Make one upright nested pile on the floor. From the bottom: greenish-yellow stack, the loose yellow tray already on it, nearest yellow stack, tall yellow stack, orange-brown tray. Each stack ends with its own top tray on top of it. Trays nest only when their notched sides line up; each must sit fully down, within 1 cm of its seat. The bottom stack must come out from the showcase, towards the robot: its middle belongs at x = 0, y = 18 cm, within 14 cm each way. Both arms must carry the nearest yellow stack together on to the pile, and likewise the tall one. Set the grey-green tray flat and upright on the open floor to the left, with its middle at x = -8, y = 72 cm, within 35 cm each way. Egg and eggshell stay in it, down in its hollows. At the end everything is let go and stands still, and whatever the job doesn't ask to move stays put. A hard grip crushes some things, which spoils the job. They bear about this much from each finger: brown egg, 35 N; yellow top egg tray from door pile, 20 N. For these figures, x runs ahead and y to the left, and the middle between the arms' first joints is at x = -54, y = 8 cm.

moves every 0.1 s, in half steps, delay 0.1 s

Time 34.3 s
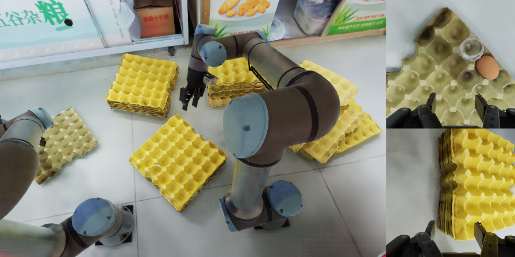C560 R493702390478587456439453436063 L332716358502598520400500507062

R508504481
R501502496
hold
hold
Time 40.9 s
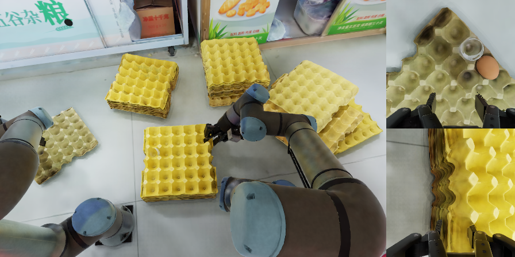C560 R513720359451586486413450500040 L332716358502598520400500507062

R504500498
R503500496498504500490
R501500496498504500490
R503500494
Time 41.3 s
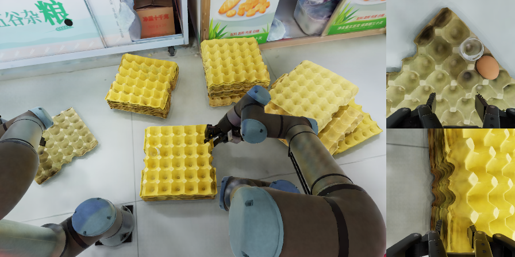C560 R514720358450586487413450502040 L332716358502598520400500507062

R503500494500506500490
R501500494
hold
R500498500500502500518
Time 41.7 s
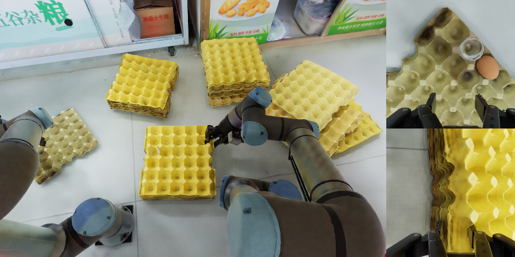C560 R514720357450586488413450504040 L332716358502598520400500507062

R500498500500500500518
R500498500500500500518
R500498498500500500511
hold
